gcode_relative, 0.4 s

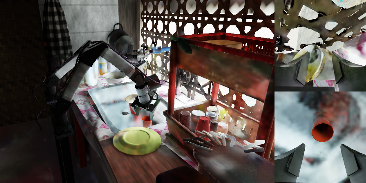R 428 -293 -12, 36 20 -91, 48 -88 -1, 87. L 717 249 143, 98 10 -19, -9 -62 -78, 54. Camera -86 -1213 550, 42 83 -37, 89 -45 0

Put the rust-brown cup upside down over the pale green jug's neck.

T1 G91 G1 X0.4 Y0.4 Z0.4 A0.0 B0.0 C0.0 S87.0
T2 G91 G1 X0.2 Y0.5 Z-0.1 A0.0 B0.0 C0.0 S54.0
